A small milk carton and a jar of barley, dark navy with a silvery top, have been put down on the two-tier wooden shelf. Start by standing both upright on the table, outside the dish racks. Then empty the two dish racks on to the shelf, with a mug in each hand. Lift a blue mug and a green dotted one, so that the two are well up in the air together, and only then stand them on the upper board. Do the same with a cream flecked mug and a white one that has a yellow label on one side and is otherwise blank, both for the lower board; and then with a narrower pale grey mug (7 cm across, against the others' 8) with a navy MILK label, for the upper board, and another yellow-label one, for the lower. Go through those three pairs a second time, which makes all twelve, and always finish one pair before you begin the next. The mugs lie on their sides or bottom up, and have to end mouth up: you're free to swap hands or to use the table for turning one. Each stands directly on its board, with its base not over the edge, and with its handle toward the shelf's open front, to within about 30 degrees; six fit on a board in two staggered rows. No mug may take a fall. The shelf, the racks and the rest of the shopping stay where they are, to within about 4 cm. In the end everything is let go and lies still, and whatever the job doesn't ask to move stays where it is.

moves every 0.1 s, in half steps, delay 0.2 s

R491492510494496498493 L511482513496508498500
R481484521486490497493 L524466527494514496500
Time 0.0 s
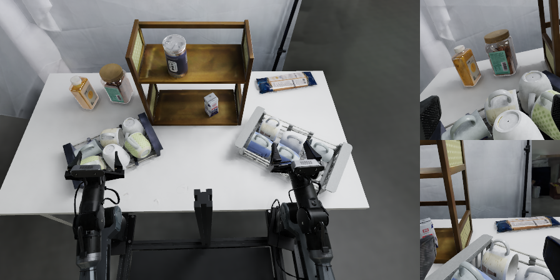C561 R562664341490502600599506510100 L407673333481514597595528515100

R468480536482484495489 L536446540492522494500
R459478546482482495492 L543432549496524492500
R455478551484482495500 L547426555497524490500
R468482538490488497500 L534444540498516492500
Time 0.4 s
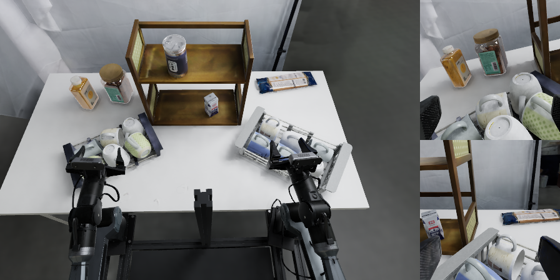C561 R558664344485512598599505515089 L411670336489520597596526506100

R463490542490488497493 L536446540498514494500
R455500549488486497493 L539446544498516492500
R442504559486484495500 L549438553497518490500
R457498546492490498500 L536452540498512492500
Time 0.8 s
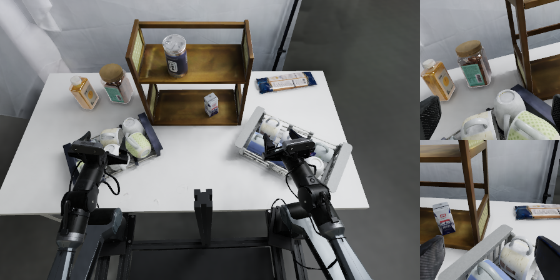C561 R552664351477522595597505523082 L417662343500524597597523495100

R455500543492492498500 L538452542498512494500
R447508549490492497500 L543454547496512494500
R437514556488492495500 L551446553494514494500
R453508543494496496500 L538460538496510494500
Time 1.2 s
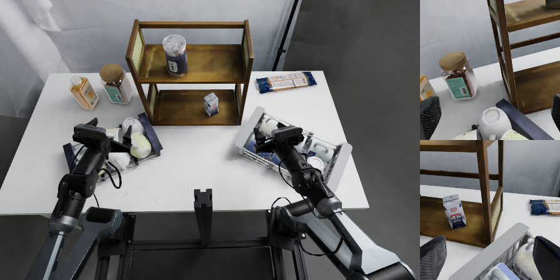C561 R544667358470530590595506530080 L423654350509526596597518486100

R453510541494500496500 L540462540494510496500
R447516545492500496500 L545460545494510494500
R437522552490498493500 L555452553494512494500
R455514541494500496500 L540464538496508494500
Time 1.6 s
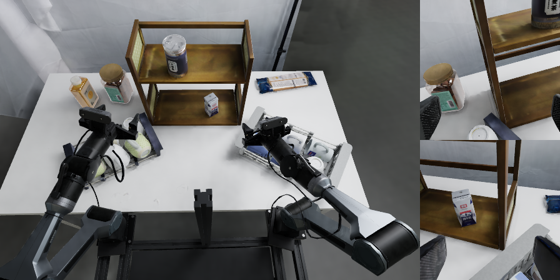C561 R535670364467537587594506533080 L430647357516528595597515479100

R454516539494500494500 L542466539496508496500
R447520543494500494500 L548464543494508496500
R437526550492500494500 L557456553494510494500
R454518537494500494500 L542466539496508496500
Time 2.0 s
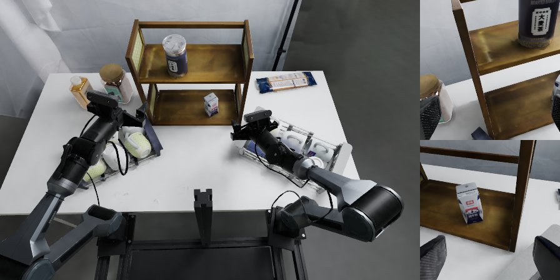C561 R527675371467544584594505534080 L437641364521530593596512474100

R454520539494500494500 L544468539496506494500
R451526545494502494500 L550468543494508494500
R441532553494502492500 L559458552494508492500
R458522540496502494500 L544468539496506496500
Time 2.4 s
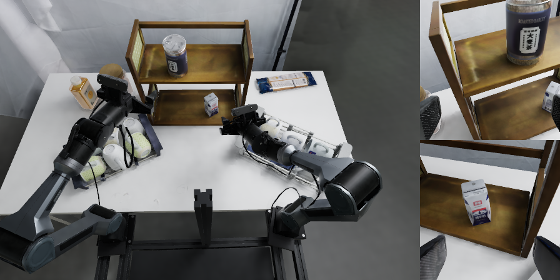C561 R518679377469549581594504534080 L444637372526533591595509470100

R462522540496502494500 L546474539494506494500
R465524544496502494500 L546476539494506494500
R463526546496502494500 L548474541494506494500
R468524540 L542478535496504494500
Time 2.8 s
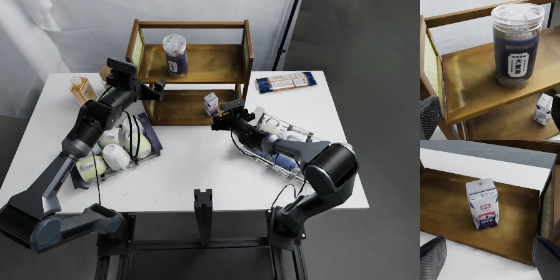C561 R511684384471553580594502533080 L451632379529535589594507467100

R474518531498500496500 L535482526496504496500
R480514525 L529486522
R485510523 L525488518
R485510521498500498500 L523490515498502496500
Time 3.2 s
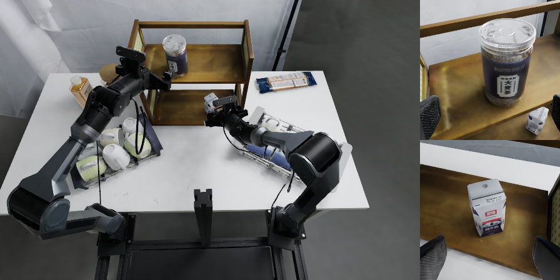C561 R507689389473556579595501532080 L457629385532536588594504465100

R487508519 L519492515
R489508517 L517492515
R489510517 L517490513498502496500
R489512517498500498500 L519490513
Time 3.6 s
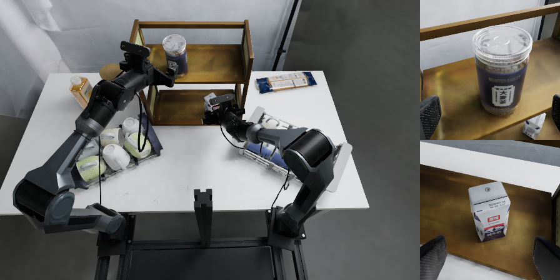C561 R505690392474556578595500532080 L459628387532537587593503464100

R491508514 L515492509
R494504508 L512494505
R496502506 L510496503
R496500504 L508496500
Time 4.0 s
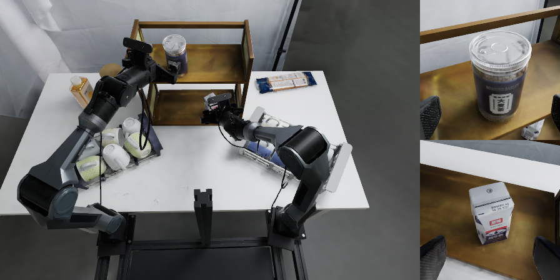C561 R503692394474557578595500532080 L461627389533537587593502464100

R496500504 L508496500
R496502504 L508496500
R498502504 L508496500
L506498500
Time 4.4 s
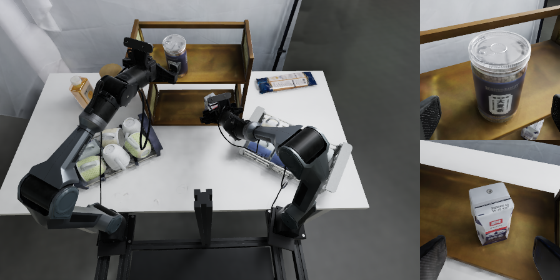C561 R503691394474557578595499532080 L461627390533537587593502464100

hold
hold
hold
hold
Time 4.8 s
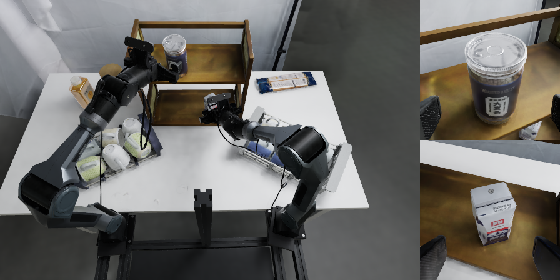C561 R503692394474557578595500532080 L462627390534537587593501463100

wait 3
R493510518500504500500 L507506518
R486524537500508500500 L516514537
R483536557502510500500 L525522558
R484542567502512500500 L528522570
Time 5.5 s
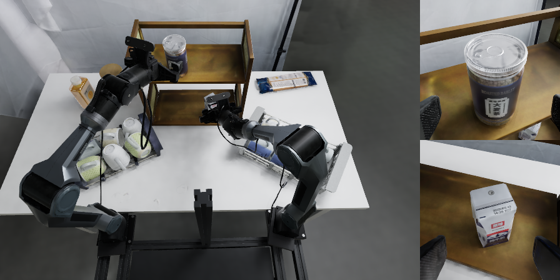C561 R502693396474558578595499532080 L463628391534537587593501463100

R493532554502512500500 L521512555
R495524546502508500500 L515506547506500498500
R496520542502506500500 L513502543506500498500
R496518538 L510498539506500498500
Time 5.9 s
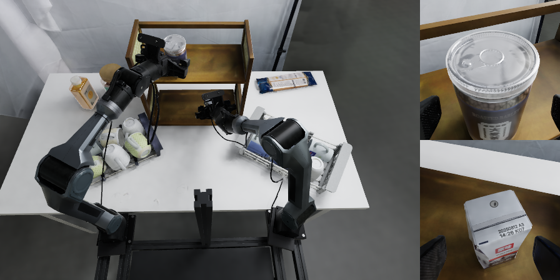C561 R498700405478558578596499528080 L467633400533540586593501463100

R496516530 L508500533506500498500
R499508518 L503496520506500498500
R502502508 L499492512506500498500
R502496504502500500460 L496488506506500498460
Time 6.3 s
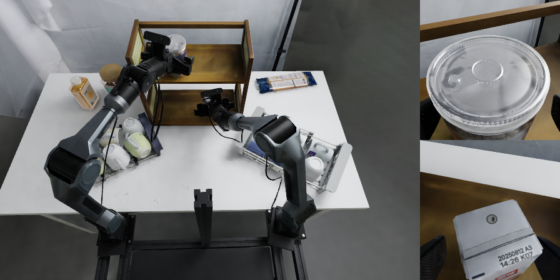C561 R497704410479558579596499526080 L470635405534539586593500463100

R500496502502500500460 L496486506506500498460
R500496500502500500460 L494488506506500498460
R500498500500502502460 L496488504504500498460
R500498500500502500460 L498488504504500498460
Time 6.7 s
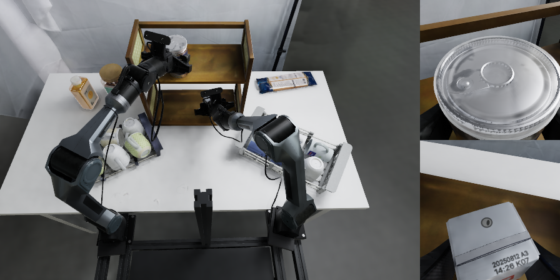C561 R498704411479557579596498526056 L470635406534539586593500463070

R500498500500500500460 L498490502504500498460
R500482496502502500490 L496470498506500498490
R502466492504502502490 L494452494506500498490
R506458466504504500490 L486444469506498498490
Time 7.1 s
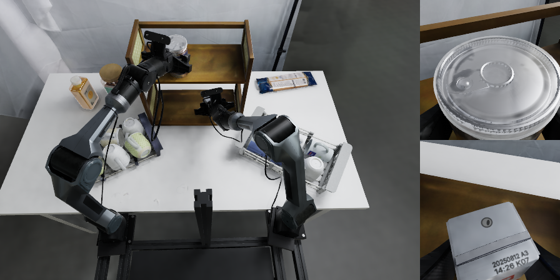C561 R498704411479558579597499526055 L470635406534538586593500463070

R507452442506504498490 L477442443
R510442426506504498490 L469454420
R516436425506504500490 L465466410
R522438435506504500490 L471478414
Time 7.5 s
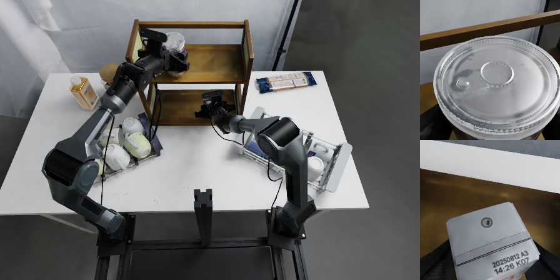C561 R499701405481558579597498525055 L467630403534537586593500463070

R528436440506504500490 L473490416500502500490
R531432442506502500490 L471496416
R531434446 L473498420
R533434450506500502490 L478498433
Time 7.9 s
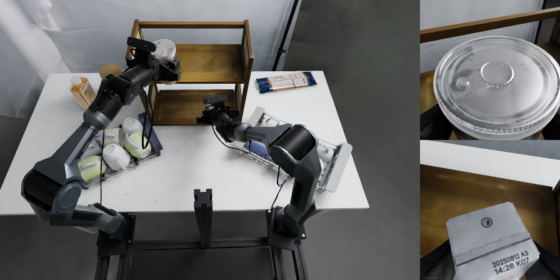C561 R502694394482558580597498524055 L462628390534537587593500464070

R531440456506498502490 L485496449
R526448463 L488494459
R522456469 L490494467
R516462475 L492492473
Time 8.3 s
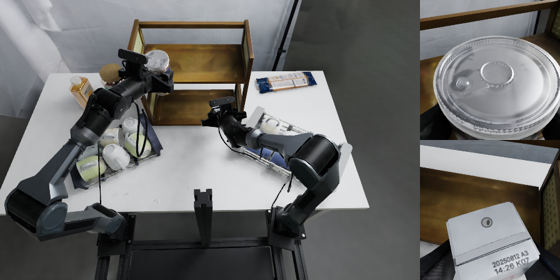C561 R507685386481556580597498524055 L459629381534537586593500463070

R513468479504498502490 L495492480
R511470483 L497490486
R511472485 L499490488
R509474485 L497490490
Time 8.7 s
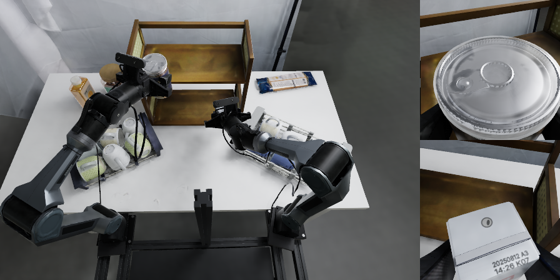C561 R510681382481556581597499524055 L458630378534537586593500463070

R507476484 L497490490
R507476484502496502490 L497490490
R505478488 L498492492
R502482492 L500496494
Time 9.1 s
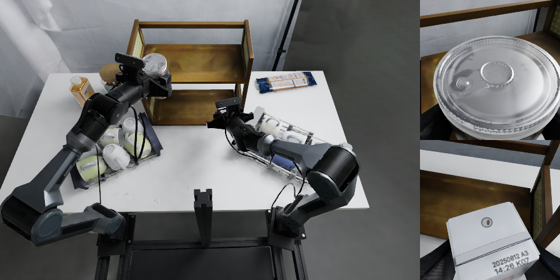C561 R511679380480556581597499525055 L458629378534537586593500463070

R500486494
R498488496
R498488496
R498488496
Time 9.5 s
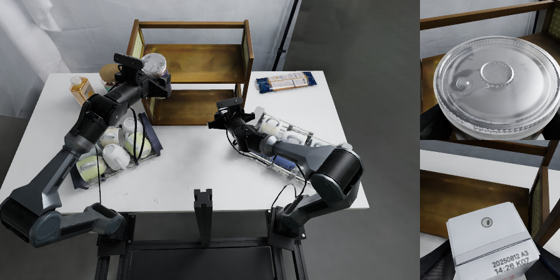C561 R512678380480556581597499525055 L458628377534536587593500463070

R498490496
R498494498
hold
hold
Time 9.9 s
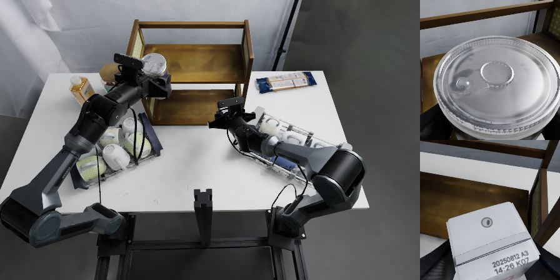C561 R512677379479555581597499525055 L458628377534536587593500463070

hold
R524494503502500500490 L478512501500494504490
R548492505504498498490 L458526500502488506490
R571488512504498498490 L436538500504482506490
R581484517506496494490 L424540503508480506490
R583484517506496494490 L420536505510480507490
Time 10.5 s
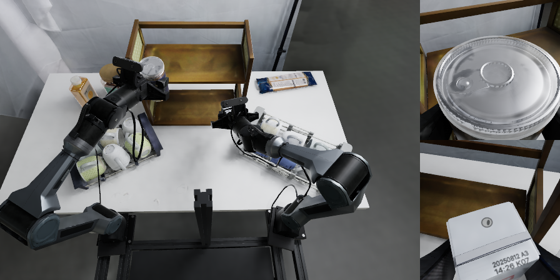C561 R516676379478554581597500526055 L454632376531538587594502466070

R581484523506494494490 L421534507510480507490
R578484529506494494490 L421534509510480507490
R576484535506494494490 L421534511510480505490
R551488523504494496490 L445520509510486503490
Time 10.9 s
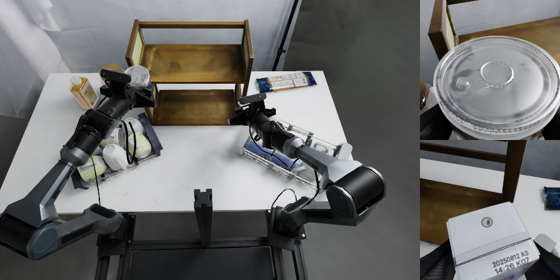C561 R530673383478552583596498526055 L441640376518537591597507477070

R546488529504494496490 L447518513508488502490
R552486539504494496490 L441520519510488505490
R561482550504492496490 L429528522510486505490
R544488541502494496490 L449522517506490504490
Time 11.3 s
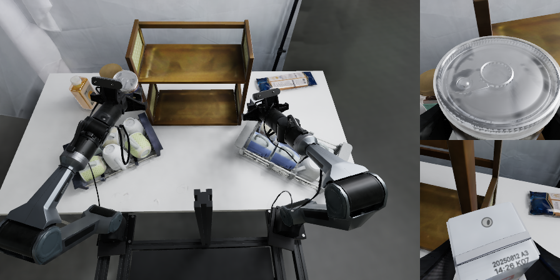C561 R541672387478551583596496528055 L431645377509535593599510487070

R542494543500494496490 L449526523504490502490
R547496549498494498490 L442530529504490502490
R561496558498494500490 L430538534504490502490
R545498545 L448530525502494502490
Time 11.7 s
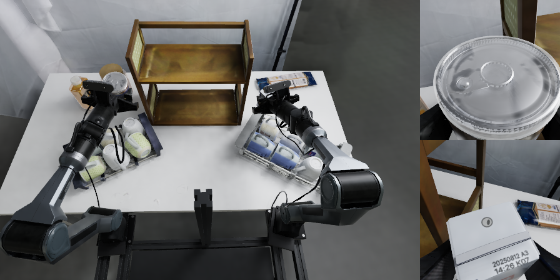C561 R549669394476550584595493531055 L421649380501531595599513494070

R543502545498494500490 L448528527502496502490
R547504551498492500490 L440526529502496500490
R559504560498490500490 L428532534502496500490
R546504543498494500490 L449528523
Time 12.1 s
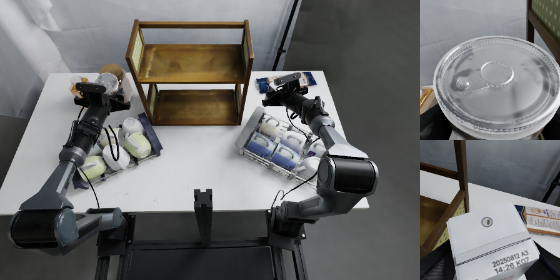C561 R558669401474550583594493533055 L411654383496530595599515500070

R544510543498494500490 L447528523
R547518547496492500490 L438528524
R555522557496490500490 L424532530
R546518541498494500490 L442522525
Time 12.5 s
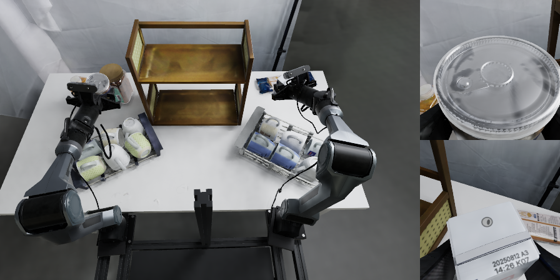C561 R566670409472551581593493537055 L401659387494530595599515501070

R544526539498492500490 L442516525500500496490
R546534541496490502490 L436516524500502496490
R551544549496488502490 L422522527
R540534534496494502490 L441518519
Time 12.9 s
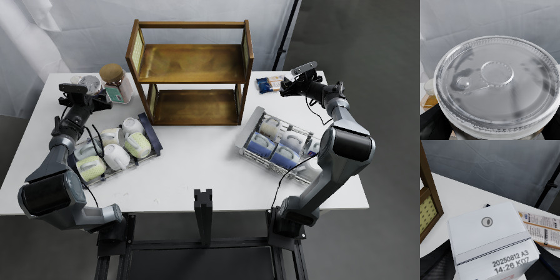C561 R574673416469553579591493541055 L391664390495531595599515500070

R538540530496494502490 L439520518500504496490
R540546532496492502490 L433524518500504494490
R544556539496490502490 L421528521498506494490
R535544526496494502490 L439522514
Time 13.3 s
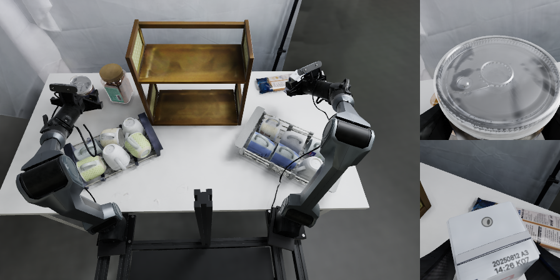C561 R581680422465555576589494545055 L381668393497532595599513498070

R533548524496494502490 L439524512498504494490
R533554524498492504490 L433528512500506494490
R536564528498490504490 L423536515500506494490
R527550518498492504490 L439528508500502494490
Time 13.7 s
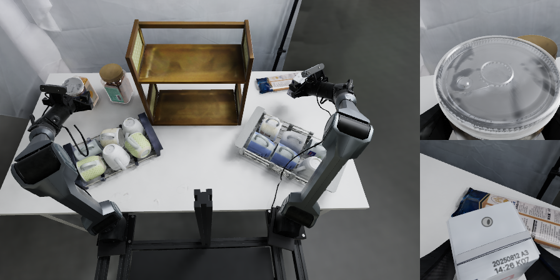C561 R587688426462557573587495548055 L372673395501534594599511495070

R521544511498496504490 L439530508498504494490
R515540509498496502490 L433532510500506494490
R513546511498494502490 L425538512500508492490
R510534509 L440530506500502494490
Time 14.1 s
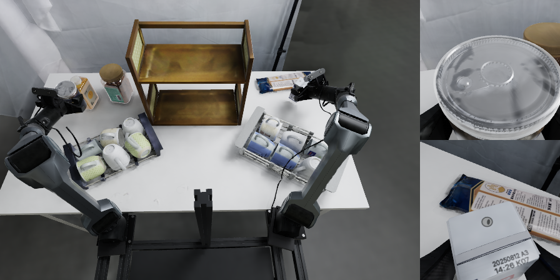C561 R592698428460558571586497552055 L362679397506536593599508490070

R504530504 L442534505498502494490
R504526502 L440540506500504494490
R502526504 L433546510500506492490
R502518504 L448536505500504494490
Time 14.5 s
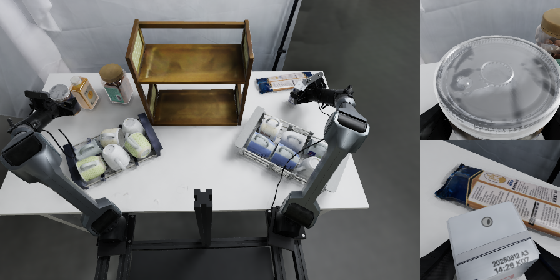C561 R593704429458559569584497554055 L353686398511537592599506486070

R502516504502502506490 L456536499500502494490
R502514504502502506490 L462534500502502496490
R504514504502502506490 L464534500502502496490
R502512504500504506490 L472526500
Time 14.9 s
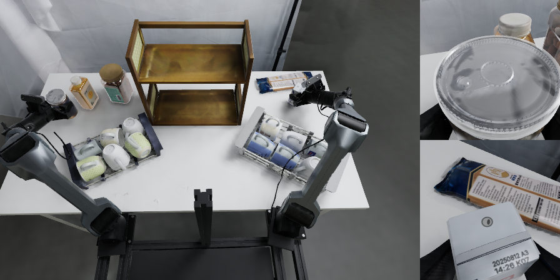C561 R593706429457559568583496555055 L346693399515538591598503482070

R502510502500504506490 L478522499502500496490
R502508502500504506490 L482518499
R502508502500504506490 L486518501
R502508502500504506490 L486516499
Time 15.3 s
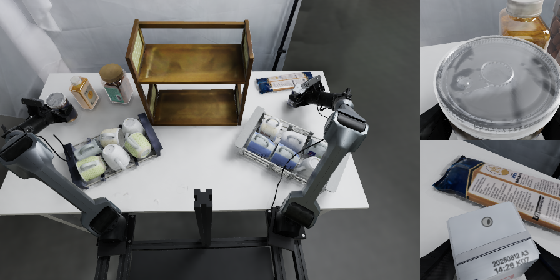C561 R593708429457559568583496556055 L343699399518539590598501480070

R502508502 L486512501
R502508502 L486510501504496500490
R502508502 L486508501506496498490
R502506500 L486506501504496498490
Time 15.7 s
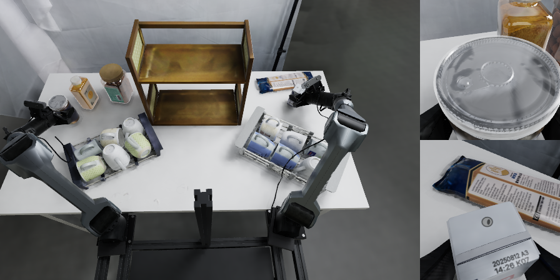C561 R593708429457558569583497555055 L343703398519539590598500479070

L486504501504494498490
L486500501504494498490
L486498501504494498490
L484498501504494498490
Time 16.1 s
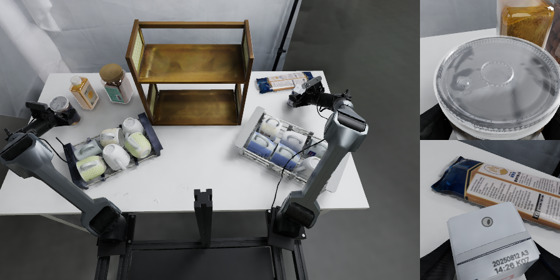C561 R593709429457558569584498554055 L343704398520539590598500478070

L486498501504494498490
L486498501504494498490
L486496501504494498490
L486496499504494498490
L490498499
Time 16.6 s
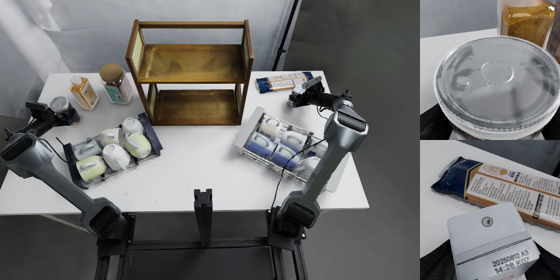C561 R593709429457558569584498554055 L343704399519539590598500479070

L494500500
hold
hold
hold
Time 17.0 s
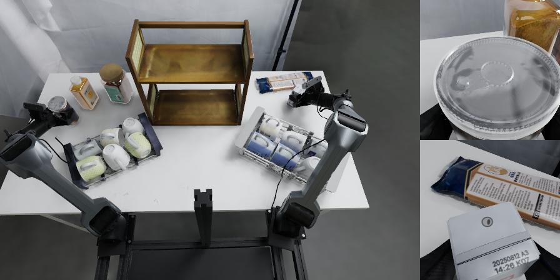C561 R593709429457557569584498554055 L342704399518537591598500481070

hold
R498500500498498500525 L500500500500500500527
R500502500498500500525 L500500500500500500526
R500500500500500500521 L500500500500500500522
hold
